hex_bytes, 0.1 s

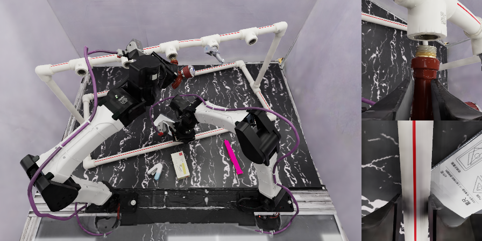R 8 830 388, -35 93 -11, -26 2 96, 25. L -35 478 485, 19 23 95, 66 -75 5, 20. Camera 852, -1 86 51, 100 1 0

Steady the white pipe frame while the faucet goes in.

800800800800800800FFF7FC7FC801800800800FFF
